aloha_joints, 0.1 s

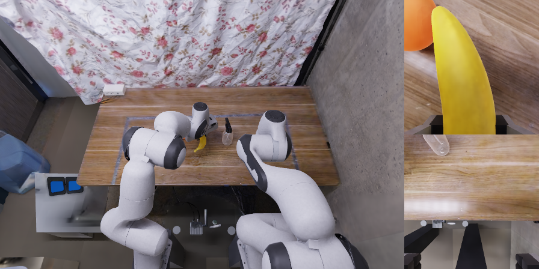R joints -1 -39 -1 -160 0 120 44, 322 -255 310, -2 1 -100, -1 -100 -1, 78. L joints -22 34 -2 -113 2 147 -8, 562 8 80, 0 0 -100, 47 -88 0, 35. Camera -154 -18 1248, 53 2 -85, -1 -100 -2
[-0.380, 0.591, -0.028, -1.970, 0.033, 2.558, -0.136, 0.45, -0.010, -0.672, -0.016, -2.785, 0.002, 2.091, 0.773, 1.00]

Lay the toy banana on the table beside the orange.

[-0.389, 0.650, -0.007, -1.864, 0.009, 2.512, -0.216, 0.00, -0.010, -0.672, -0.016, -2.785, 0.002, 2.091, 0.773, 1.00]
